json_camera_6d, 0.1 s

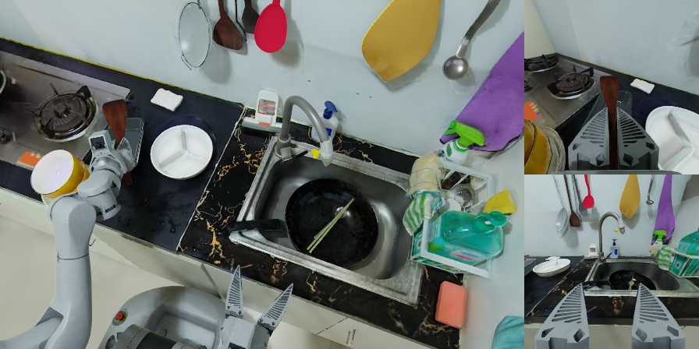R 4 249 836, 30 -63 71, 95 28 -14, 119. L -432 -96 1074, -21 -43 88, 97 -22 13, 17. Camera 1157, -1 -47 -88
{"right": {"position": [0.004, 0.249, 0.836], "rotation": [0.111, -0.720, -0.685, 0.948, 0.283, -0.144], "gripper": 0.119}, "left": {"position": [-0.432, -0.096, 1.074], "rotation": [-0.141, -0.873, -0.467, 0.967, -0.223, 0.125], "gripper": 0.017}}

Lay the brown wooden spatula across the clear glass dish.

{"right": {"position": [0.004, 0.249, 0.836], "rotation": [0.111, -0.720, -0.685, 0.948, 0.283, -0.144], "gripper": 0.119}, "left": {"position": [-0.433, -0.094, 1.077], "rotation": [-0.147, -0.873, -0.466, 0.966, -0.228, 0.121], "gripper": 0.010}}
